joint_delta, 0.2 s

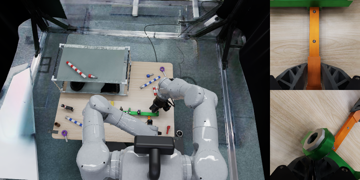R joints -5 -85 -62 -60 -58 -42 -31, 362 -48 22, -36 24 -90, -57 70 42, 0. L joints 26 -77 33 -107 -132 -24 70, 227 -20 15, 27 -1 -96, -2 -100 1, 20. Camera -23 53 1304, 38 2 -92, 5 -100 0

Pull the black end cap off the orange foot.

R500500500500500500500501 L498500498506497505496487
